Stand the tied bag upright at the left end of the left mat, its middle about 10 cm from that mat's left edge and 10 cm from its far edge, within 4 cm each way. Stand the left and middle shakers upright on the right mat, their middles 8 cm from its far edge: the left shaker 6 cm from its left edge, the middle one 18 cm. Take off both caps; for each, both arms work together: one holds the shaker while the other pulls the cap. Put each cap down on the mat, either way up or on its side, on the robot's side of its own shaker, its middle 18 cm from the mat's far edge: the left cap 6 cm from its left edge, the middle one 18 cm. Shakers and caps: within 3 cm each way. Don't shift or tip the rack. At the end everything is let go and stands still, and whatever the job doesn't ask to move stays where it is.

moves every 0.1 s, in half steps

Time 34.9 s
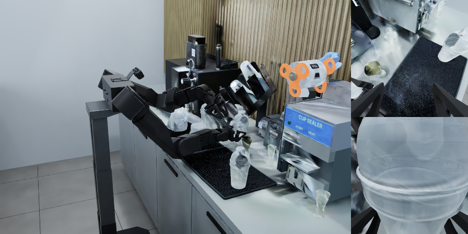C520 R598688704589503545545500411082e508678622 L565647653564565459446500416071e490643731

R466500478
R439500464
R424500453501496498490
R414490445501494496490
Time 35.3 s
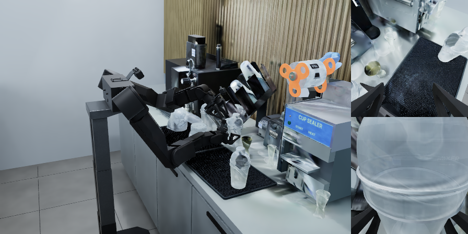C520 R586690697588506546546500411082e500686612 L565647653564565459446500416071e490643731

R415480437502496494490
R429476423504494495490
R443482414504492495490e461522395
R474486396501494496490
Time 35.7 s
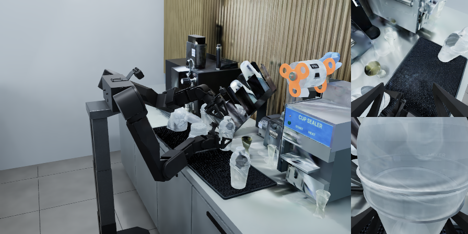C520 R573689681586505550550500414082e491693594 L565647653564565459446500416071e490643731

R493492390499494497490
R510492390
R520492388501498496490
R522496399501496496490
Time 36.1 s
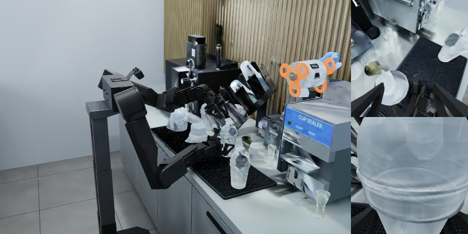C520 R574689661584504555555501416082e489691574 L565647653564565459446500416071e490643731

R520500405
R517508429498500499490 L509514493
R511510449 L518530486
R507520471 L530556477
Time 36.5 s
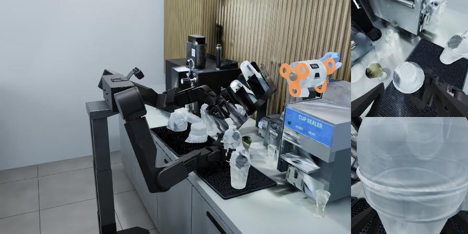C520 R577689650583502556556500417082e488687564 L568648653566563459446501416071e490643730

R507534481 L534572468
R506530490 L534584468502500507500
R505526491 L532586474502498507500
R502514494 L527568480500498504500
